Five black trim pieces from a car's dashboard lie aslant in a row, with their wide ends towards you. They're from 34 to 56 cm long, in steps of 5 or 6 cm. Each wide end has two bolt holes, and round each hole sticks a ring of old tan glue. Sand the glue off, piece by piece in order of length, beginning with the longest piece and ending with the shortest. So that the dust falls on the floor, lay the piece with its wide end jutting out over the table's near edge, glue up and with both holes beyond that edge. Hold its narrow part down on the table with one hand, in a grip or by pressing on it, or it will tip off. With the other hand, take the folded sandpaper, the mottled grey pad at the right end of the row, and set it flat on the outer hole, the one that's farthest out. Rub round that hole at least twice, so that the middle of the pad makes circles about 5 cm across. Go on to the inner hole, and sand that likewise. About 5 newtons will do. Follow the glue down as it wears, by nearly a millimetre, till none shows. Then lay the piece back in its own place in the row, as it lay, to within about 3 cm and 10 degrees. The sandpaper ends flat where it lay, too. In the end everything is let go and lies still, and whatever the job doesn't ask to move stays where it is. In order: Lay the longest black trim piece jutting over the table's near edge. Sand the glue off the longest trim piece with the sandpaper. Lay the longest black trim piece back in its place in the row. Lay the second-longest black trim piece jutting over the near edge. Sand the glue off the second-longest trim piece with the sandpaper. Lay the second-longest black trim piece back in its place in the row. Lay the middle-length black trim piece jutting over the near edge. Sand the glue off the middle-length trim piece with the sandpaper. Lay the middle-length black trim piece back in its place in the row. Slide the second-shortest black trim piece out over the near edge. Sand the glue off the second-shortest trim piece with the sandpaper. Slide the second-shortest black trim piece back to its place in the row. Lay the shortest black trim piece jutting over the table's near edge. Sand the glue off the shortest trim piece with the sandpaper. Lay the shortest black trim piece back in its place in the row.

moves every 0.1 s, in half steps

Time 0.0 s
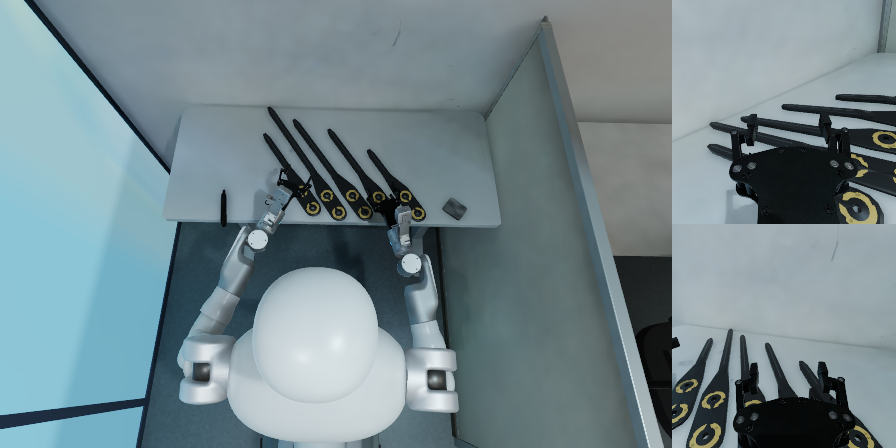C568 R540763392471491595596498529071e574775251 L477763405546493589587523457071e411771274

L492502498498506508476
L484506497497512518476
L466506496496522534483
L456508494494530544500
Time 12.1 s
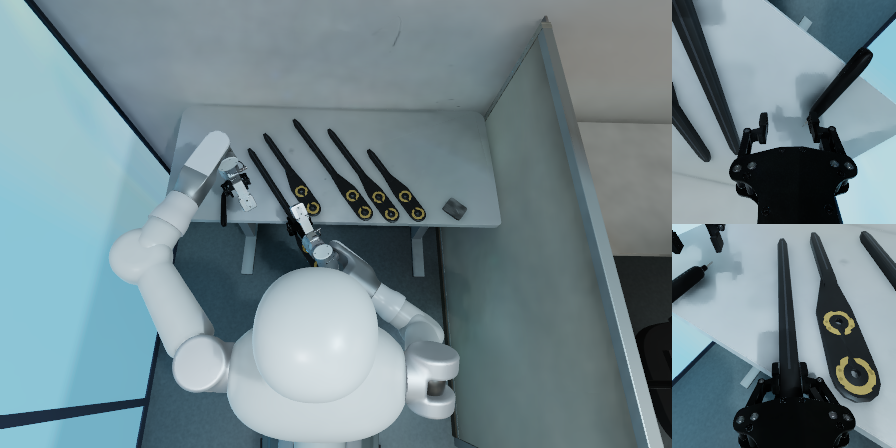C568 R467798380455549574585500552024e561769285 L425779395495600507416500446047e399704317

R498500496
R498500498
hold
hold
R500500500500498500519
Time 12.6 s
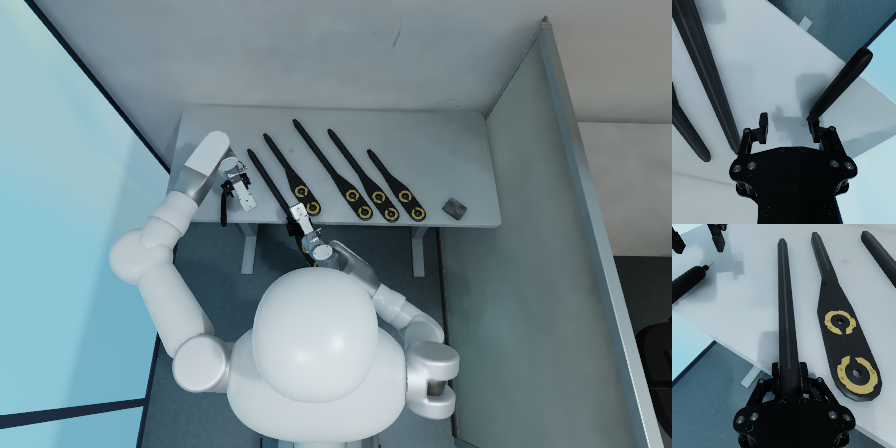C568 R466798380454549574585500553025e561770285 L425779395495600507416500446047e399704317

R500500500500498500519
R500500502500500500515
R506500504
R506500504
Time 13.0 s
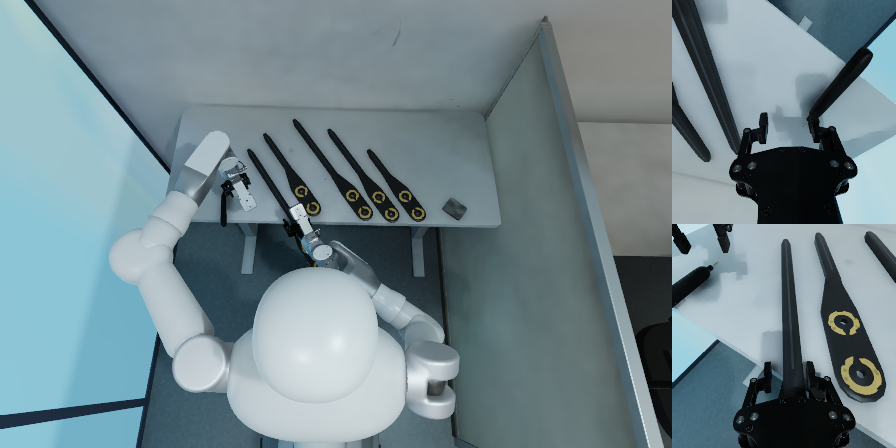C568 R466798379453549573584500554041e562769285 L425779395495600507416500446047e399704317

R506500504
R504500504
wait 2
R502478502
R500458500 Le506474502
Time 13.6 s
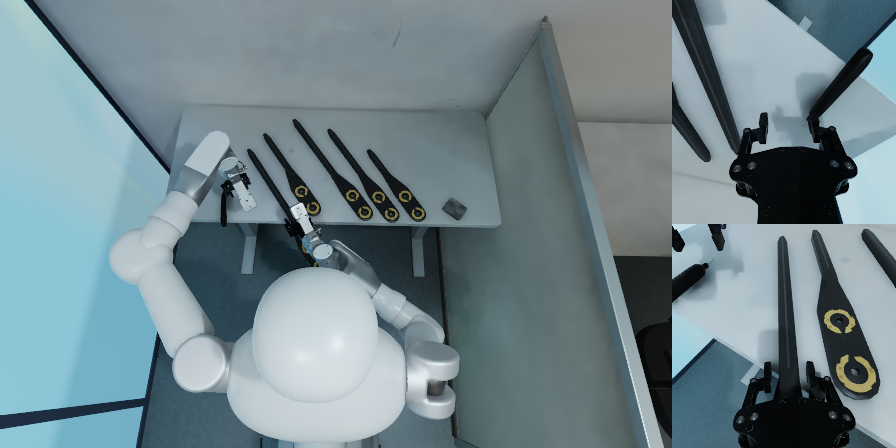C568 R467797379455551573585500553041e562769285 L425779395496600507416500446047e399704317

R512442501502500502529 Le508466504
R524438501502500504529 L498496502
R568460501502504502520
R600476497504506502505
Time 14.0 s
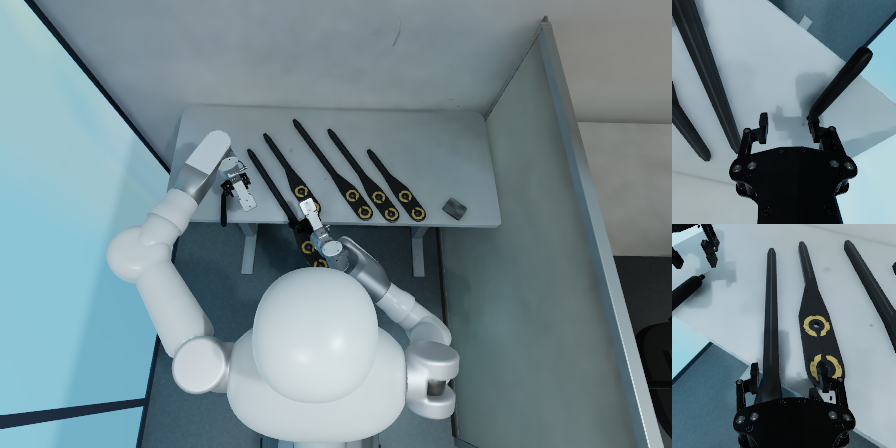C568 R474789379456551574586500552070e567769284 L425779395495600508416500446047e400701317

R626492494504508502500 L516508501e516468507
R628490492502508504500 L536510506502500496500e525466511
R632490492502508504500 L563514513506500496500
R630488492504508504500 L587524514506500492500
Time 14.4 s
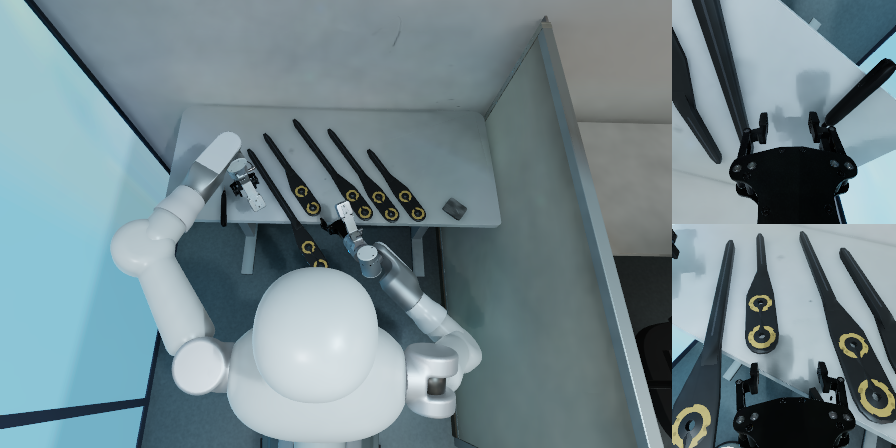C568 R505789378461550578589499545070e588765273 L434782397498600510416504446047e405698319

R632492492504508502500 L607532509504502492500
R630492492502508502500 L607532511504500492500
R632492494502508502500 L580524508504500494500e545496518
R630490494504508502500 L552516506504500496500e533490512
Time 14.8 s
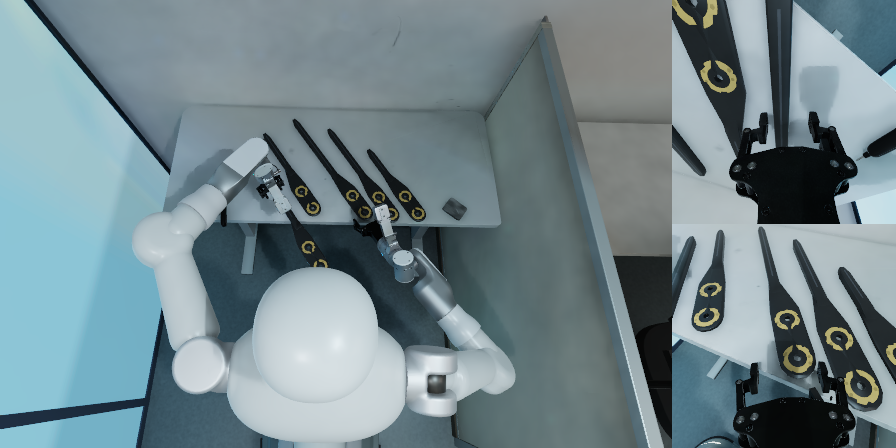C568 R534789377466549580592499539070e604755261 L453787398504599512416510447047e413700323

R632492492504508502500 L516504507
R632494492502506502500 L504500504
R634496492502506502500e544438450 L496498502
R634496494504508500500e536440454 L496498504
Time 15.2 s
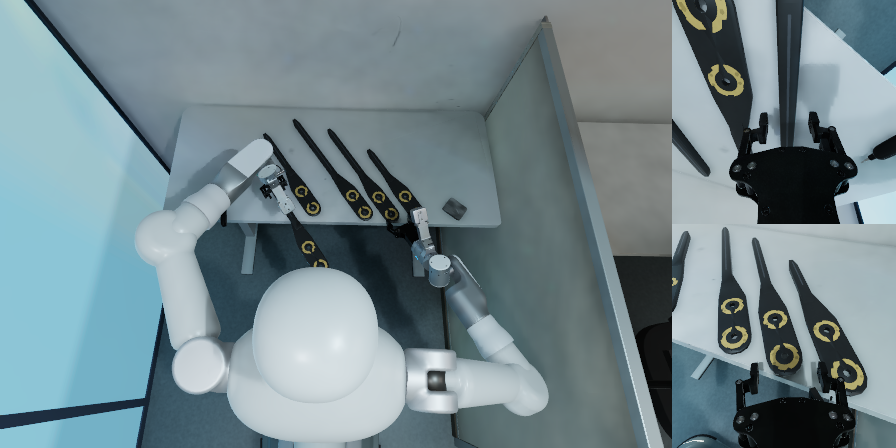C568 R562789376471547583594500534070e615742251 L455788398504599513416510447047e415699324

R634500492502510502500 L496498504
R634498492502508502500 L496500502
R636498494502508500500 Le508482500
R634500494502508500500 Le510482502
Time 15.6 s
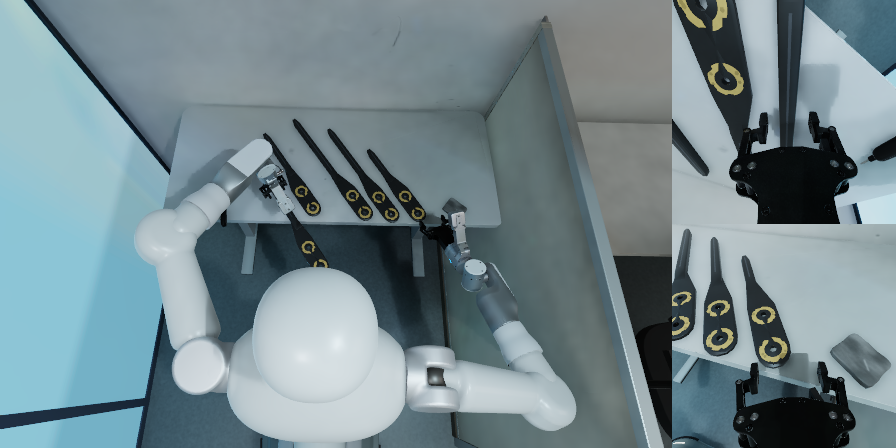C568 R590789375476546585596500527070e621729246 L455788399504599513416511446047e415698324

R628500494502508500500 L496496502
R622500494502506500500
R590498496502504500500
R562498497
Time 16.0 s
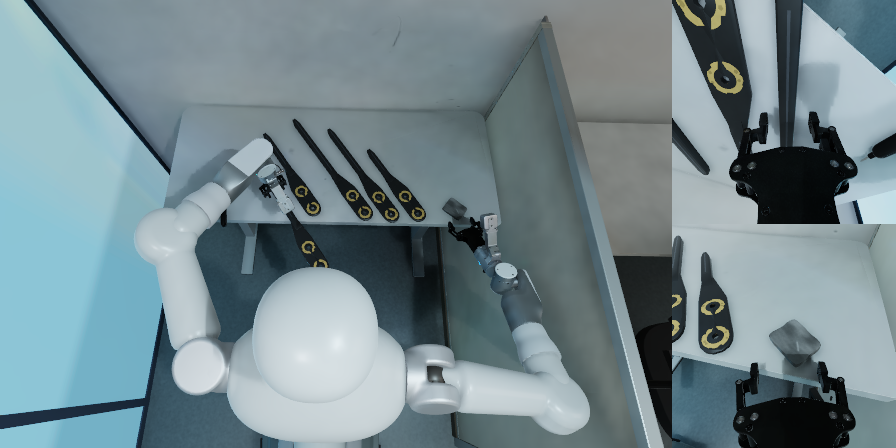C568 R612789373481546587598499522070e623723245 L455788399504599513416510447047e416697324

R522496499
R502494502
R490494502
R488494503
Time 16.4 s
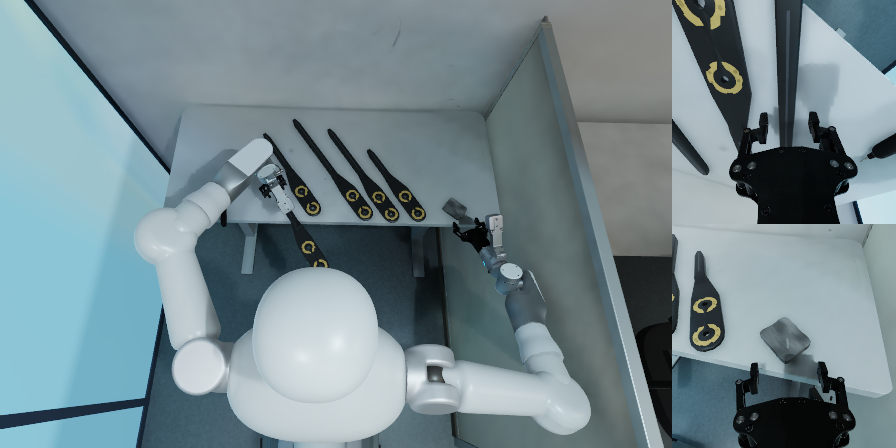C568 R615789373481546587598499522070e623722245 L455788399504599513416510446047e416697324

R490494502
R490494502
R492496502
R494498500
R496498500
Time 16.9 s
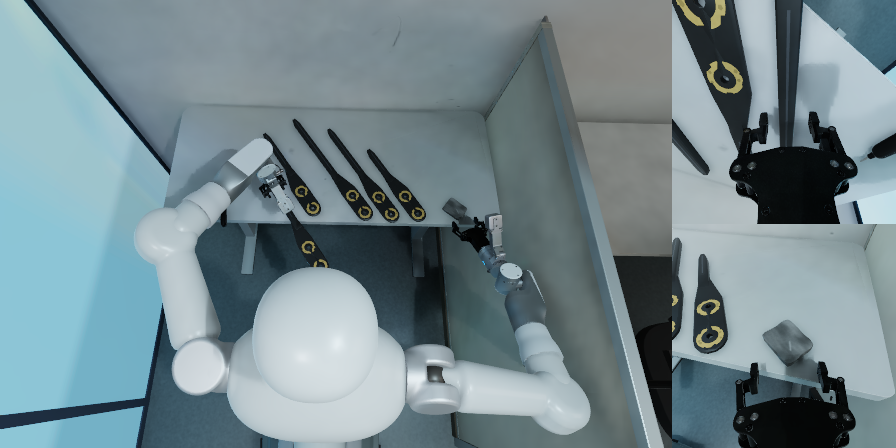C568 R614789373480545587597500523070e623722245 L455788399504599513416510446047e416697324

hold
Re498508494
Re498508494
hold
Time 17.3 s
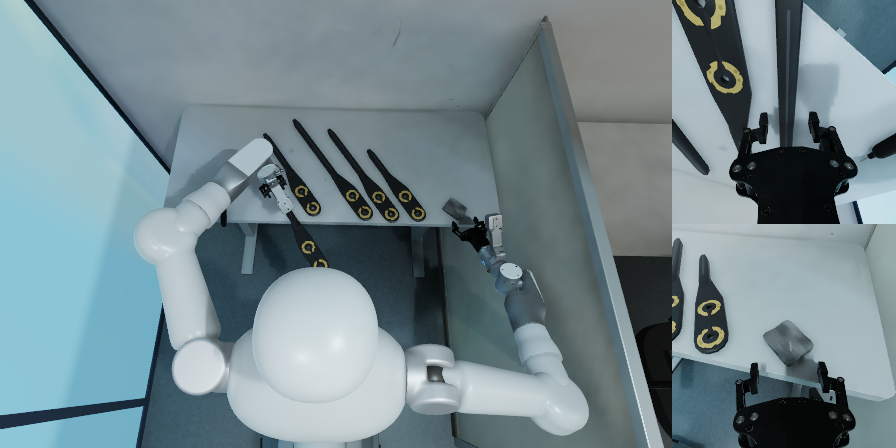C568 R614789374480545587597500523070e623723245 L455788399504599513416510446047e416697324

hold
hold
hold
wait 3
R496502506492500498500 L510510490500502498492
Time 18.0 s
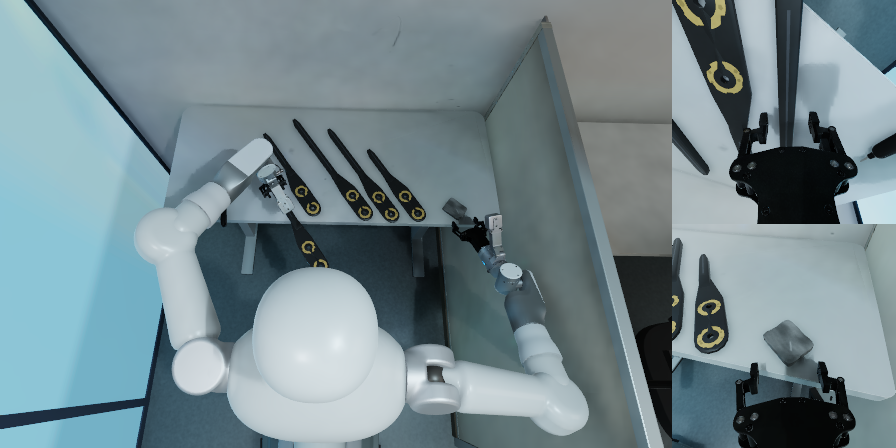C568 R614789373480547586597500523070e623724245 L455788399504599513416511447046e416697324

R495504512486496497500 L517518481500502498492
R493496528476490491500 L521530471498500500494
R494498536465488488500 L522536465
R492486548463486488500 L515538473
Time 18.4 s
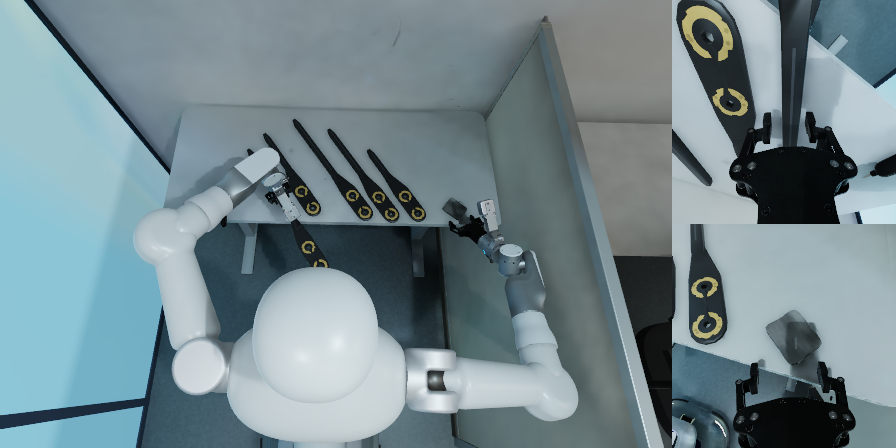C568 R612792377478567571595499531070e621728253 L460793394505599513416511447039e415697324

R490486553463482488500 L505536486
R494482552469476485500 L500526496
R494482548471472485500 L500516496
R498488540473468485500 L498510500
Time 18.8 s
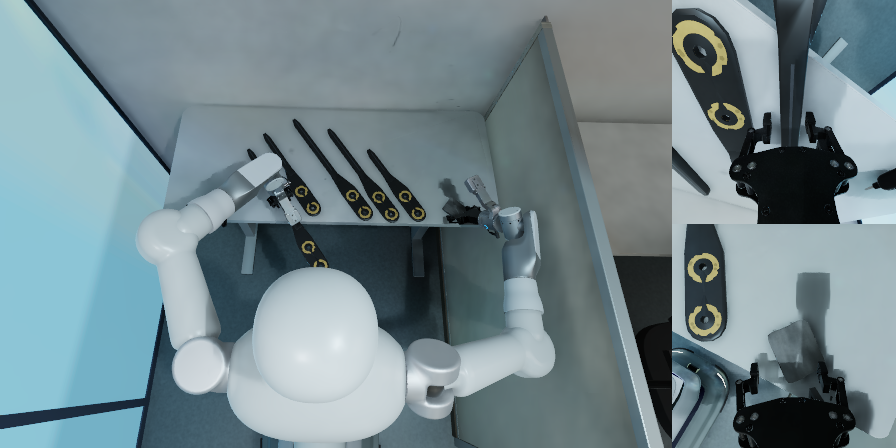C568 R610792384474585547587499549070e616731274 L460797393505599513416511447039e416699324

R498490536477464485500 L498512498
R503492530481464485500 L498512498
R503492528483464485500 L498512498
R503494520487474489500 L498508500
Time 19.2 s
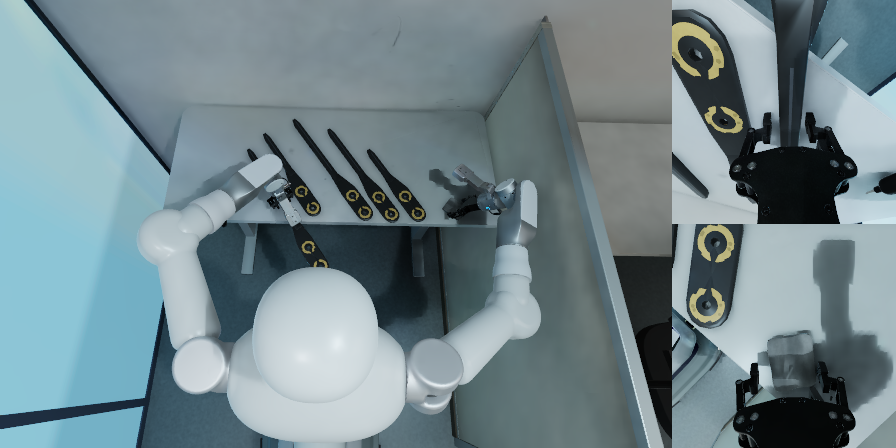C568 R610792388474593527571499570070e608725293 L460798393505599513416511447039e416700324

R503494516492482492500 L498504500
R506498508496492496500 L498504498
R502496506 L498504498
L498504498
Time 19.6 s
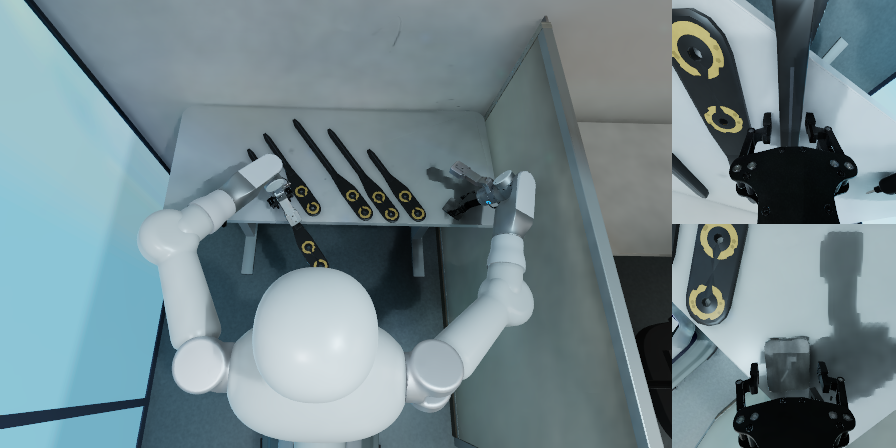C568 R610792390475594523567500574070e604723299 L460798393505599513416511447039e416700324

L498504498
L498504498
L500504498
L500504498
L498504498
L498504498
L500504498
L500504498
L500504498
L498504498
R500514498498498500500 L498504498
R502530498 L500506498
R500536498500498500500 L500508498
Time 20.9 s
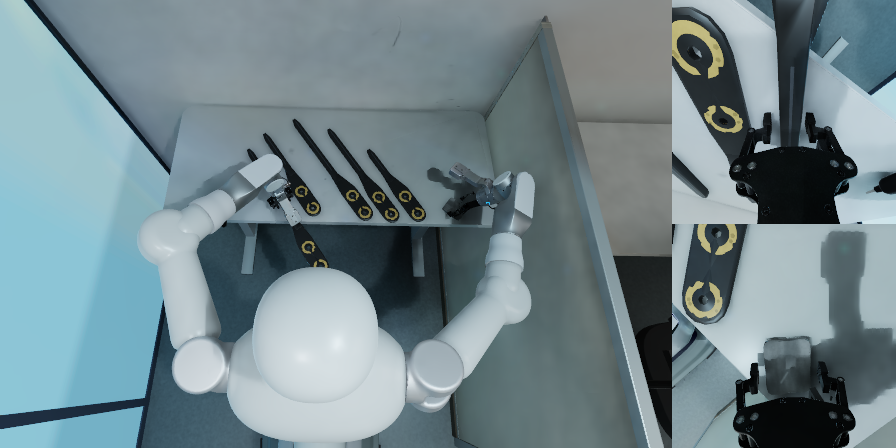C568 R611795390474594522566500575070e603724300 L460798393505599513416511447039e416700324

R500536500 L498510498
R500522500500500500476 L498508496
R498508502500500500476 L498508496
R500502502500500500484 L500508496
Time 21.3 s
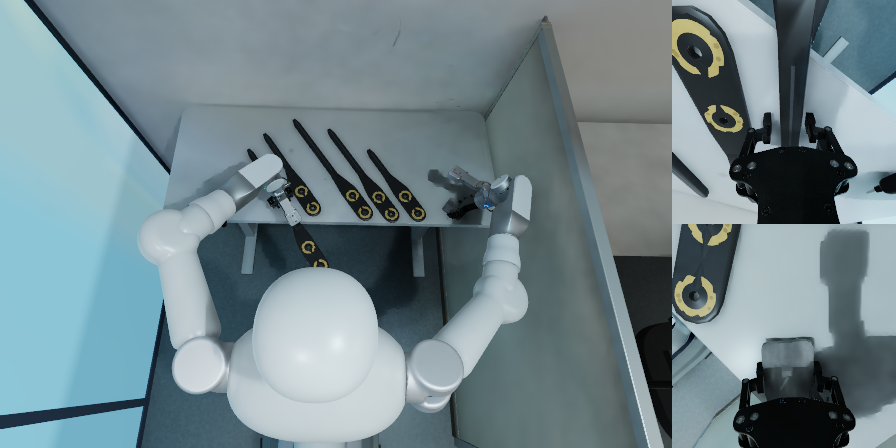C568 R611798389474594522566500575057e602725300 L460798393505599513416511447039e416700324

R500502502500500500490 L500508496
R500502500500500500490e504492500 L498508496
R498502500500500500490e504492500 L498508496
L498508496
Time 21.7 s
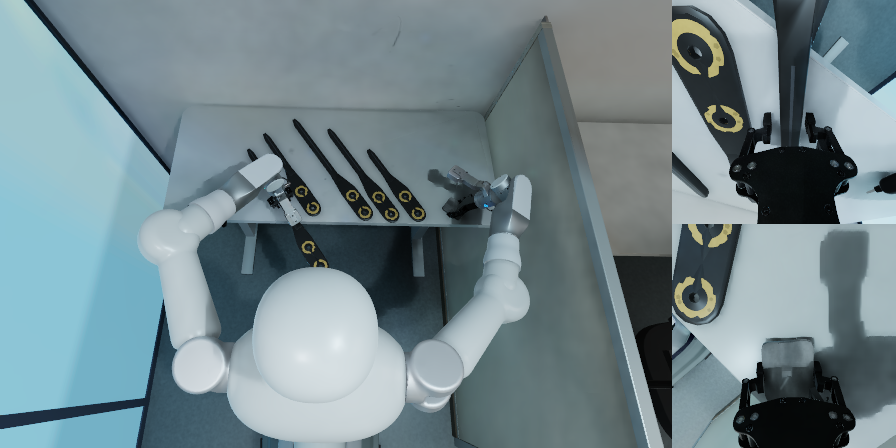C568 R611798390474594522566500575057e602724301 L460798393505599513416511447039e416700324

L498508496
L500508496
L500508496
L498508496
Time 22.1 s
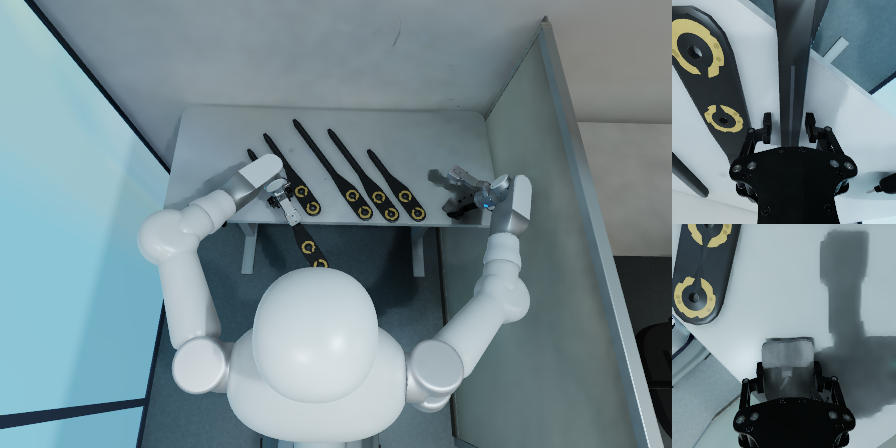C568 R611798390474594522566500575057e602724301 L460798393505599513416511447039e416700324

L498508496
L498508496
L498508496
L500508496
R502500500500508500490 L498504496
R502498500500514500490 L498498496
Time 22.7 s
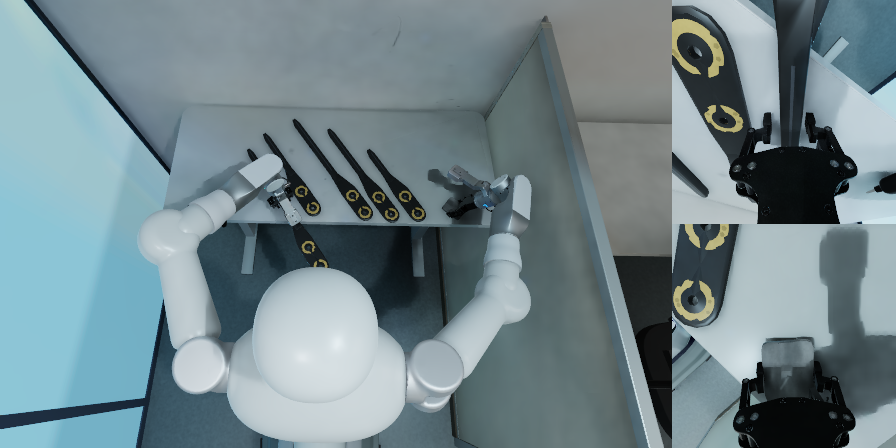C568 R610798390475594523569501573057e603724300 L460798393505599513416511447038e416700324

R502498498500528500490 L498498496500500500473
R502496500500538500490 L500500496500500500473
R502496498500542500490 L500498500500500500481
R498496500502544500490 L500498502500500500488
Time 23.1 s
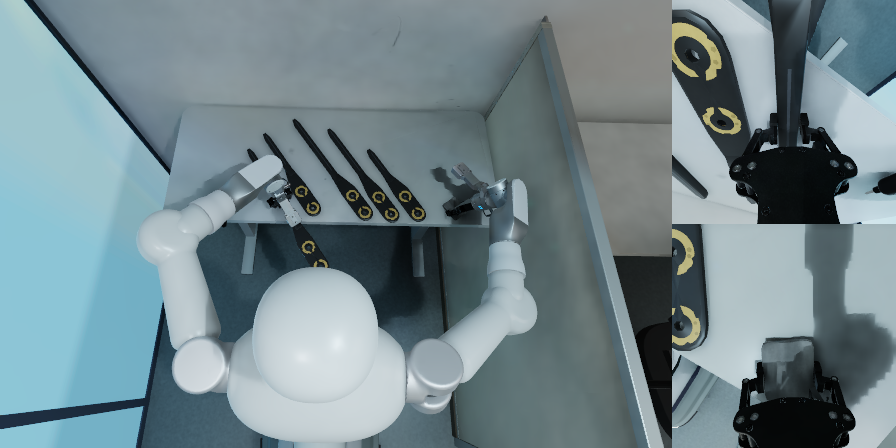C568 R611798390482594529586501551057e607727294 L460798392505599513416511447025e416700324

R498498500502544500490 L500498502500500500488
R496502500502542500490 L500498500500500500488
R496502500500530500490
R496502500500518502490e500508494
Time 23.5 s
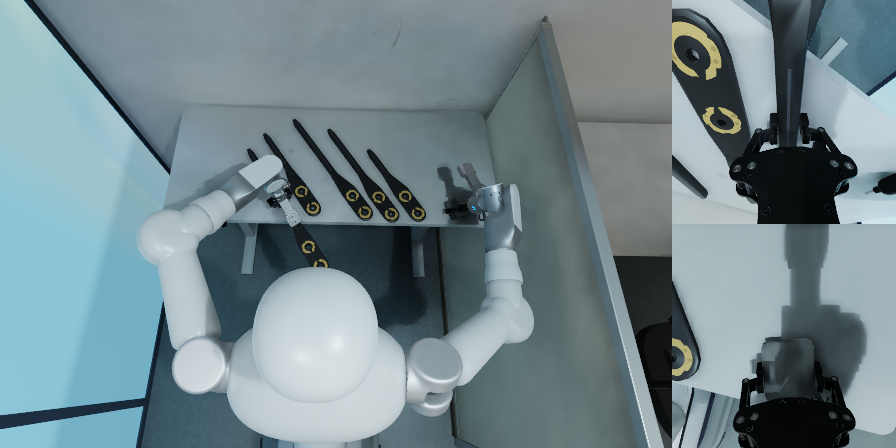C568 R611798390491594533596500526057e608731290 L460798393505599513416511447025e416700324

R494502502500508502514e502498498
R496500500500502500514
R498500498500500500511
hold
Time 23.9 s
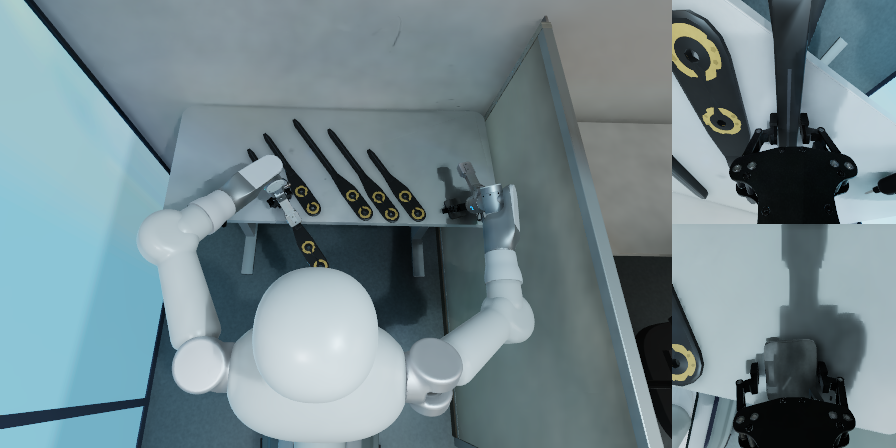C568 R610799390491594533597501524070e608732289 L460798392505599513416511447025e416700324

R502498502508500502500
R502498504514500503500
R502496504526500507500
R498494506538500508500
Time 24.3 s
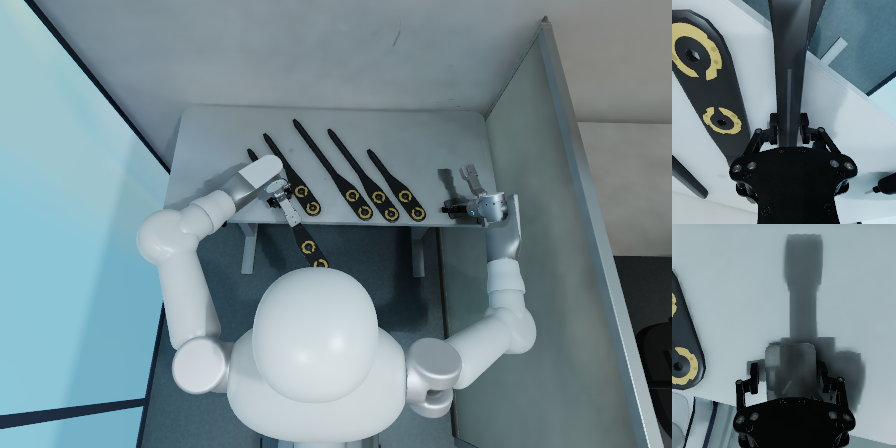C568 R610798391488588547597500525070e611735283 L460798392505599513416511447025e416700324

R502496502543502510500
R500500500545502512500e524516419
R502500500545500512500e519510427
R504504498542500508500
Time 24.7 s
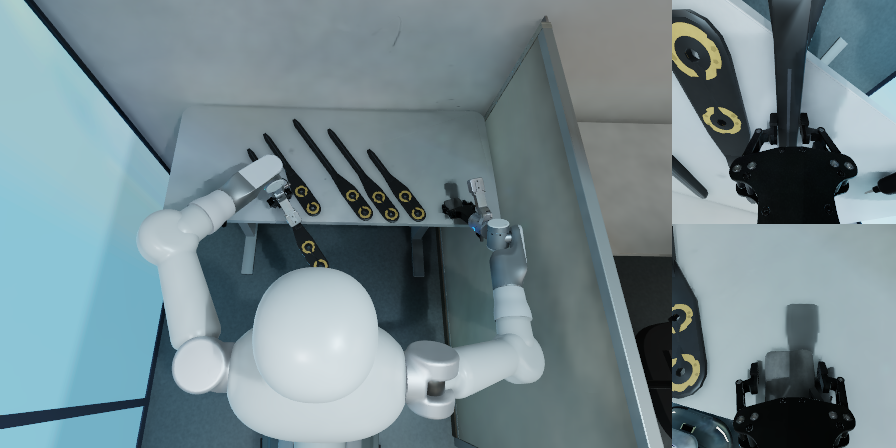C568 R610796393481566573597500525070e615739268 L460798392505599513416511447025e416700324

R500502500541502510500
R500504498539502510500
R502504500530500509500
R502508498520500507500
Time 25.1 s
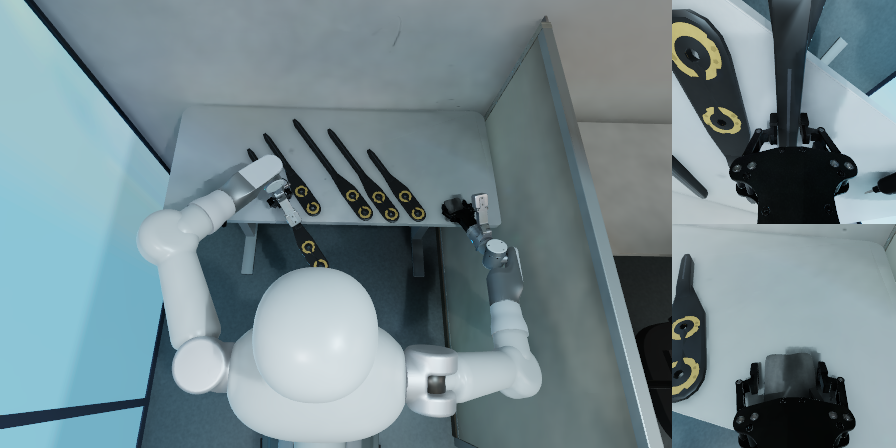C568 R610797393479546586597500524070e614743261 L460798392505599513416511447025e416700324

R500500500510500504500
hold
R498496502
R498496502
R498496502
R500496502
R498496502
hold
R500500502
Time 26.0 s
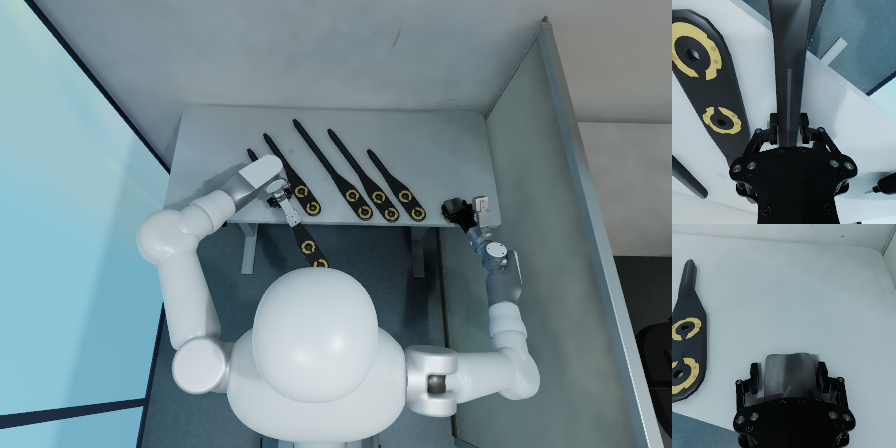C568 R610797393478542588597500524070e613745260 L460798392505599513416511447025e416700324

R500504502
R500508500
R500510500
R502510500
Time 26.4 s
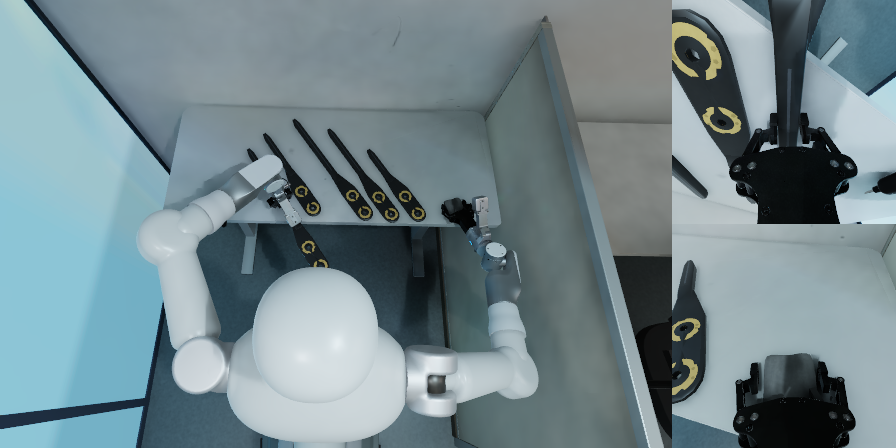C568 R610797394478541588597500524070e613745260 L460798392505599513416511447025e416700324

R500512498
R500512496
R500512496
R500512496
R500512496
R500512494
R500512494
R500512496
R500510496
R500510496
R500510496
R500510496
R500510496
R500510496
R500502496
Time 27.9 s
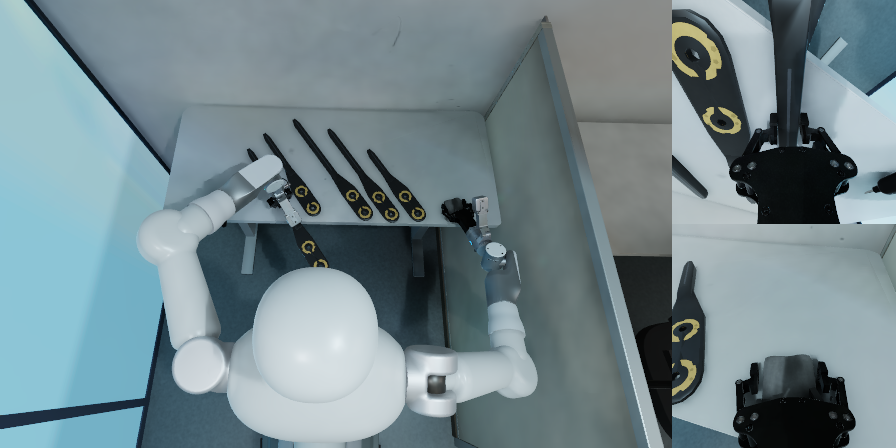C568 R610797394478541588597500524070e613746261 L460798392505599513416511447025e416700324

R500496496
R500496496498500500470
R502498498498502500470
R502498500500502500479
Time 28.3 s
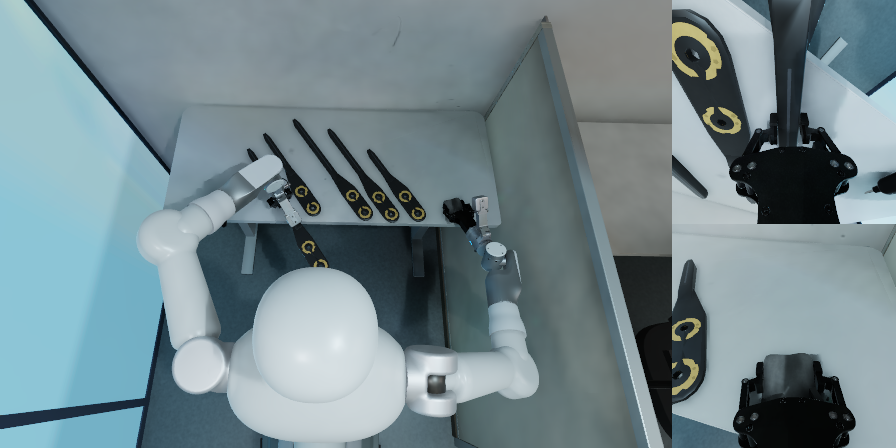C568 R610797394478542588597500524058e613745260 L460798392505599513416511447025e416700324

R502498500500500500483
R502498500500500500483
R502498500500500500483
R502478500 L496496508
R502458500 L491492514
R490442498 L485494527
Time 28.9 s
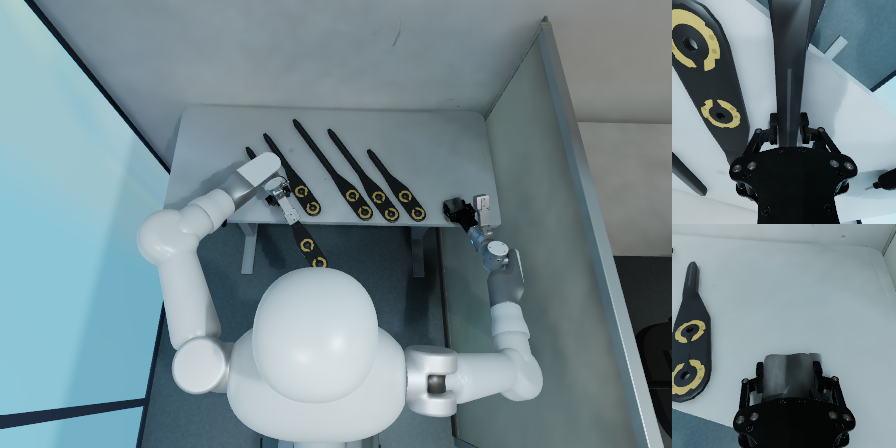C568 R609793393478543587597501524058e614743259 L458797395505599513416511447025e416700324

R476440495504498498490 L482500533
R437462479502490500490 L483508527
R408480468502486500490 L491512516
R384492457502484500490 L498512506
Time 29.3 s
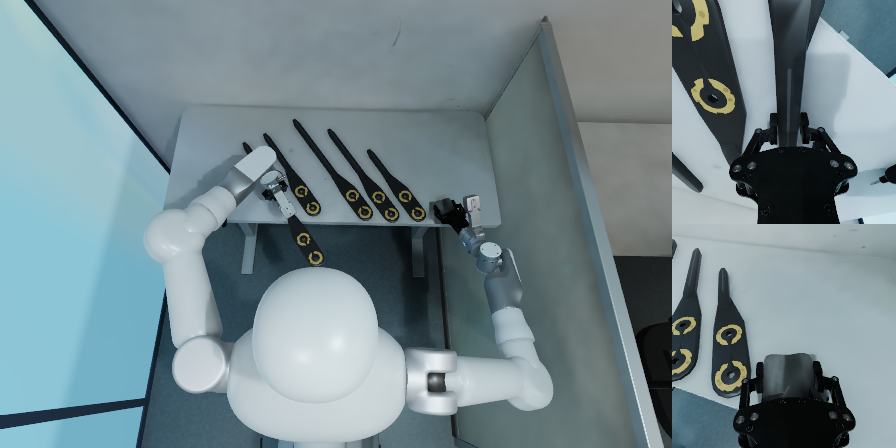C568 R595788388472543586595501531058e617739254 L455798399504599513416511446025e418702325

R374490454504484500490 L502508502
R370490452504482502490 L502504500
R370492452502482502490
R370492452502482500490
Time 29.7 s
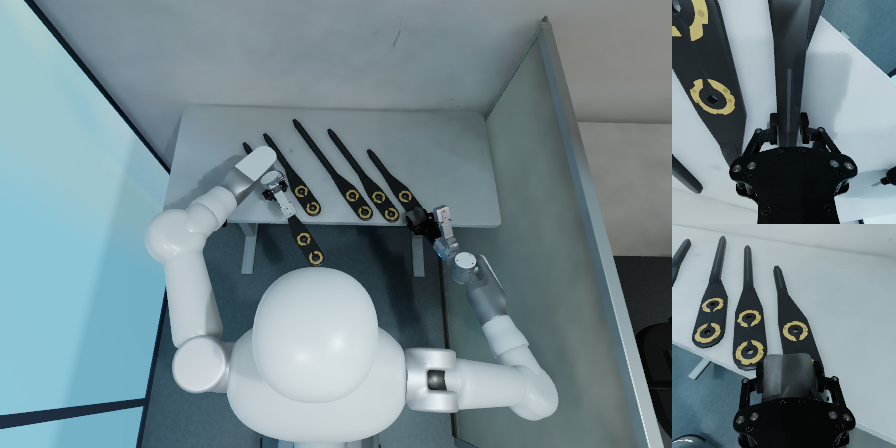C568 R570788378462543582591500542058e617739250 L456798399505599513416511446025e419703325

R368492452502482500490
R368492452502482502490e484530493
R368490452502482502490e478538495
R368490452502482504490
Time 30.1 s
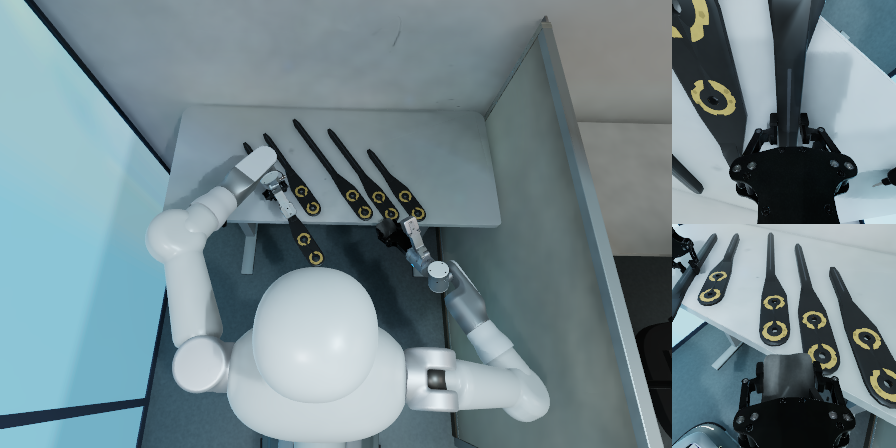C568 R543789367452543576585500553058e614745249 L456798399505599513416511447025e419703326

R368490452504482504490
R370488454504482502490
R368486454502482502490
R368484456502484504490
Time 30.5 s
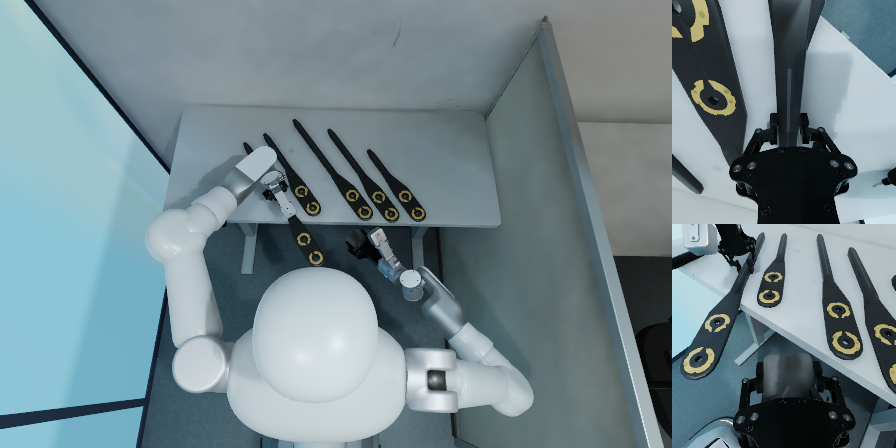C568 R521789358444543571578500562058e609752251 L456798399505599513416511447025e419703326

R368486456504484504490
R370486456504482504490
R372486456502482502490
R396494465502486502490
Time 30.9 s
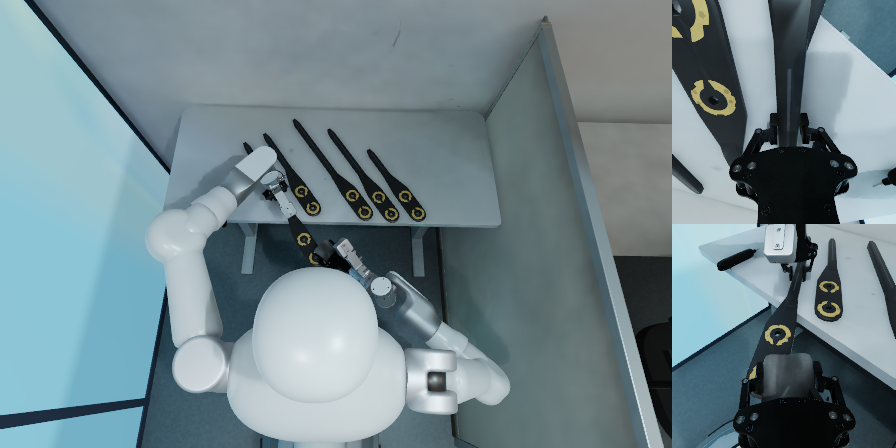C568 R492789347434542562569500572058e598762256 L456798399505599513416511447025e419703326

R419500474502490504490
R462516492
R486524501
R500514506
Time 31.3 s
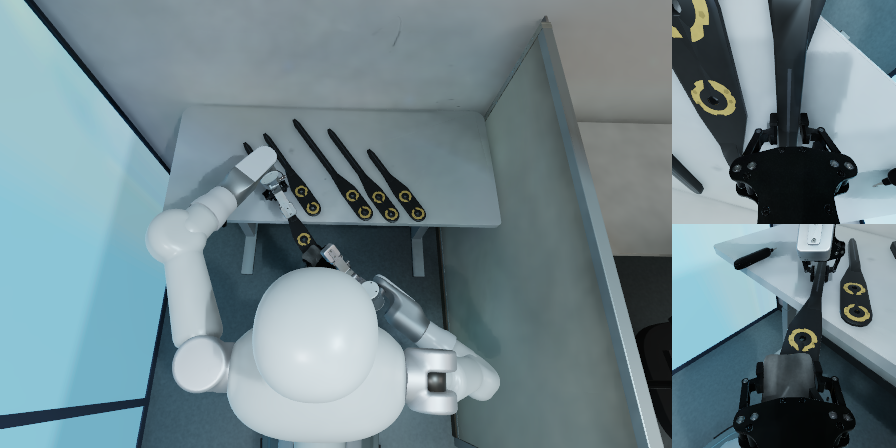C568 R485793345432542561567501574058e594765257 L456798399505599513416511447025e419703326

hold
R498492504
R498492504
R498492504
R500494504
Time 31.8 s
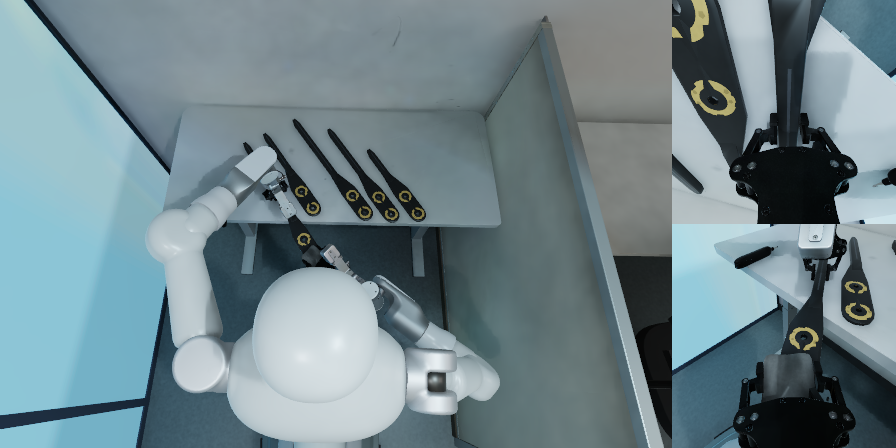C568 R485793345432541561567501574058e593766257 L456798399505599513416511447025e419703326

R500496504
hold
hold
hold
R500506504
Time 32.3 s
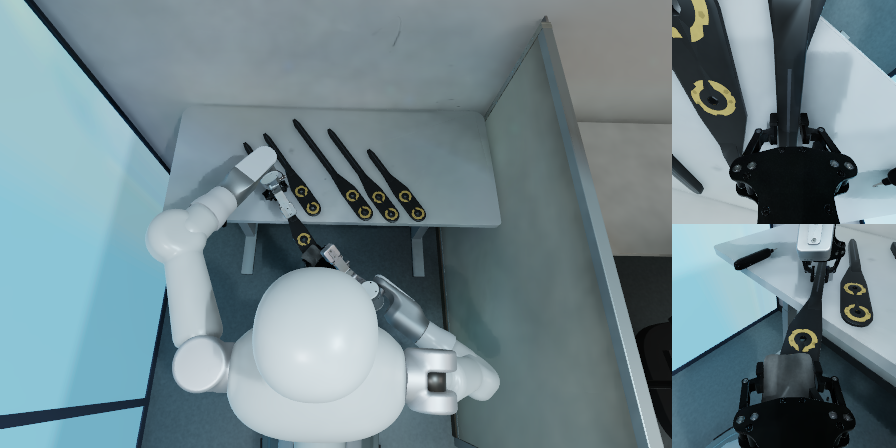C568 R484793345432541561567501574058e593766257 L456798399505599513416511447025e419703326

R502512506
R502514504
R500514502
R498512500
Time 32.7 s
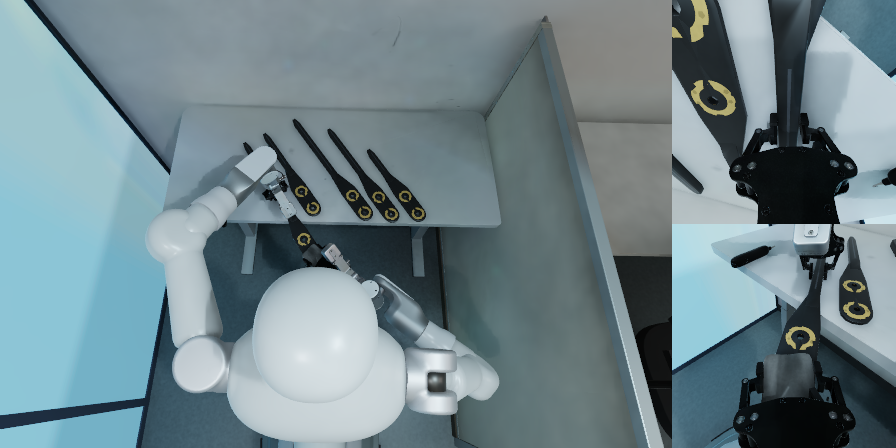C568 R485795346432541561567501574058e593766257 L456798399505599513416511447025e419703326

R498512498
R504508500
R510508502
R504506506
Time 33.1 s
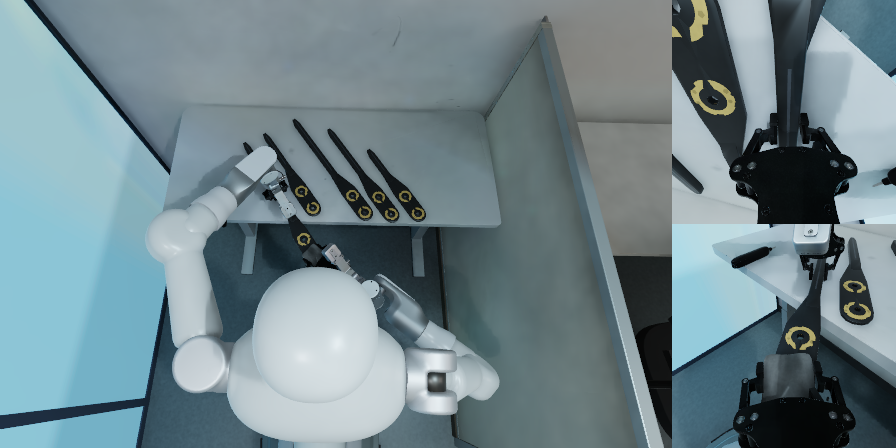C568 R485795347431540561567501575058e593766258 L456798400505599513416511447025e419703326

R499508514
R488508511
R480508503
R475508485
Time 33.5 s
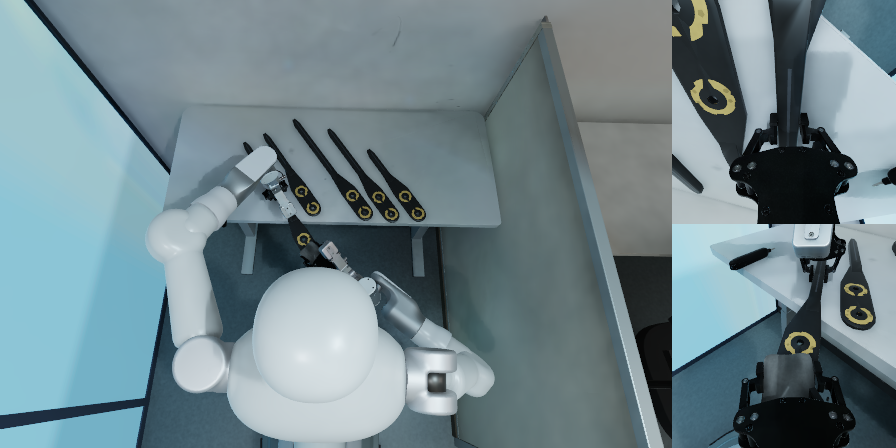C568 R482795348432540561567500574058e591767259 L456798400505599513416511447025e419703326

R477508473
R488508459
R500508452
R524508461
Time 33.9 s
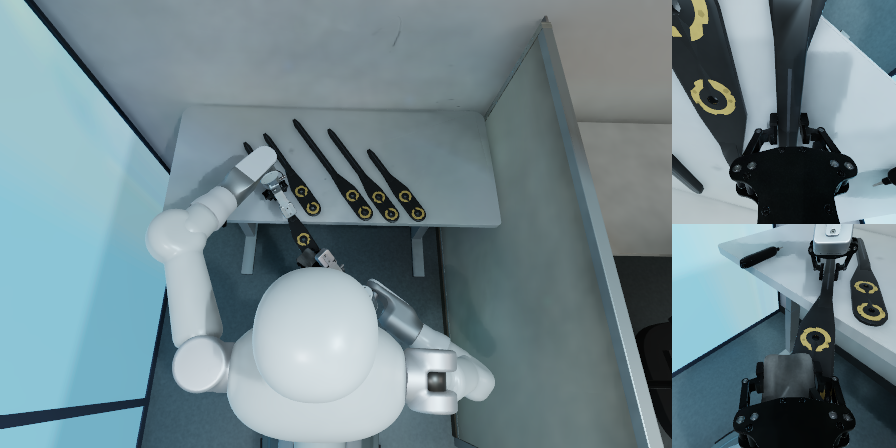C568 R481795342432540561567500574058e591767256 L456798400505599513416511447025e419703326

R541508472
R550508496
R547508510
R537506530
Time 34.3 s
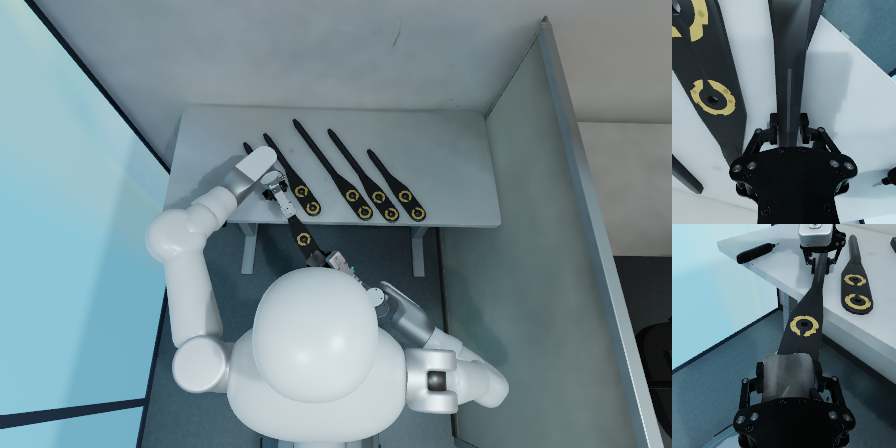C568 R488795341431540561566501575058e597763254 L456798400505599513416511447025e419703326

R528506541
R510506548
R492506546
R472506533
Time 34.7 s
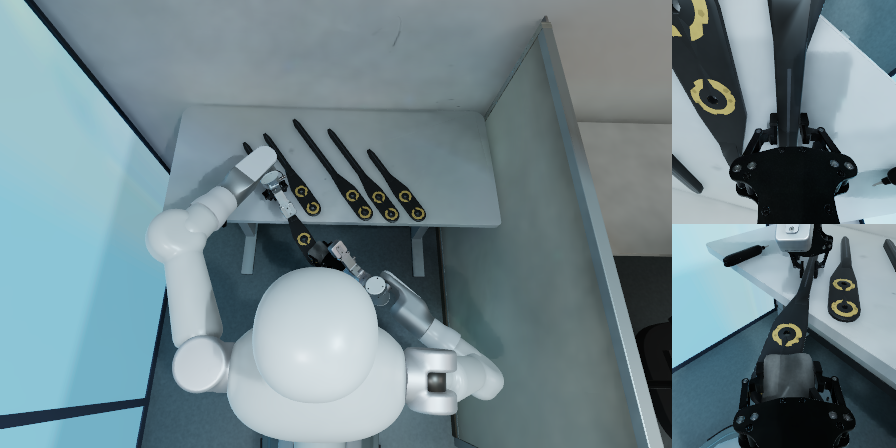C568 R489795350432540561567501574058e595764258 L456798400504599513416511447025e419703326

R461506522
R456506500
R457506484
R468508465
